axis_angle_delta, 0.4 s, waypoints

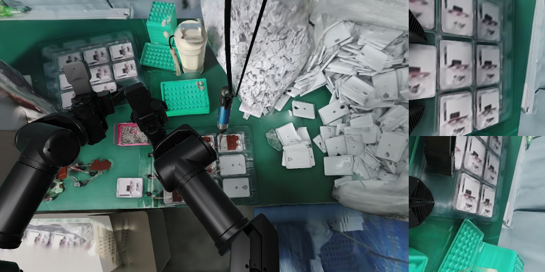R 735 47 28, 76 37 -53, 43 -90 0, 0. L 750 158 17, 66 14 -74, 20 -98 0, 82. Camera 413 -138 755, 25 0 -97, 0 -100 0

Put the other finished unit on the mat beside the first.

right position: 0.0 -0.1 -0.2; rotation: 0.11 0.99 -0.02 0.5; gripper: 0.0
left position: 0.0 -0.1 0.0; rotation: -0.02 0.27 -0.96 0.1; gripper: 7.3
